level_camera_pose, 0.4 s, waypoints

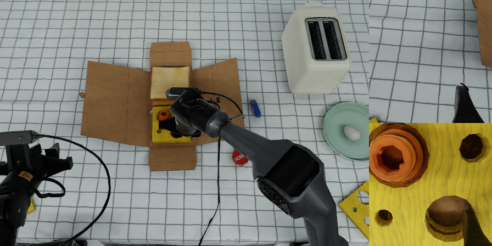R 4 825 327, -1 99 12, 100 1 -1, 21. L -306 665 222, -5 70 71, 100 0 8, 33. Camera 857, 0 92 39, 100 0 0
R501706332499599512600501499021 L424666306495570571600500508033

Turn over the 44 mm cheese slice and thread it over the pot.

R501707332500599513600500500000 L424666306495571571600500508032
